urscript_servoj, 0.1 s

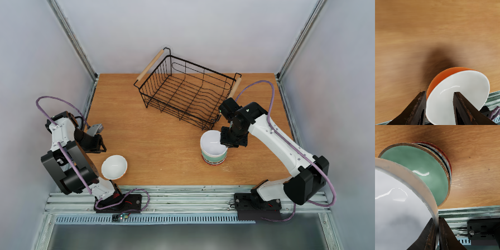R joints 34 79 76 -83 -4 43, 192 -167 186, 2 10 -99, -17 -98 -10, 4. L joints 34 87 63 -75 15 35, 206 387 108, 1 -31 -95, -1 -95 31, 28. Camera -162 6 962, 50 -1 -86, -1 -100 0
servoj([0.5862, 1.3784, 1.3262, -1.4416, -0.0677, 0.7488]) # right
rq_move(245) # right
servoj([0.5868, 1.5227, 1.0954, -1.3075, 0.2693, 0.6065]) # left
rq_move(179) # left

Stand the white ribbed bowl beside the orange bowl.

servoj([0.7258, 1.4334, 1.3974, -1.4471, -0.0524, 0.9118]) # right
rq_move(255) # right
rq_move(178) # left
